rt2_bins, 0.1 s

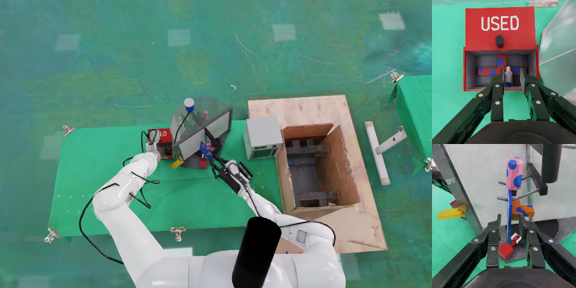R 513 76 163, 76 60 -25, 57 -80 -19, 27. L 589 338 110, 50 1 -87, 3 -100 0, 25. Camera 53 59 1468, 38 0 -93, -2 -100 -1

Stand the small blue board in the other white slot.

0 130 129 127 128 128 128 192 128 128 128 128 128 128 186
